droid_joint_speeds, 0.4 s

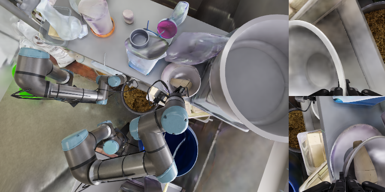R joints 67 -90 64 -85 -77 59, 572 -339 567, 42 7 -90, 89 16 43, 4. L joints 38 -75 119 -151 -68 -137, 535 7 110, 47 1 -88, -88 3 -47, 5. Camera 413 -270 1187, 6 6 -100, 70 -72 0

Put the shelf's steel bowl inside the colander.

[0.00, 0.00, 0.00, 0.00, 0.00, 0.00, 1.00, 0.00, -0.01, 0.00, 0.01, 0.00, 0.02, 1.00]
